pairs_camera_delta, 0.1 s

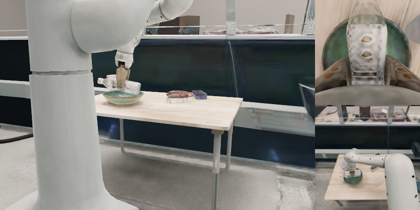R -179 -101 1278, -19 95 25, 12 -23 97, 64. Camera 268, 0 -98 -21

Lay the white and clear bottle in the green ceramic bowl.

position x=-3 y=+9 z=+5 rotation rx=+0.1 ry=+0.0 rz=+0.1 grip=-41
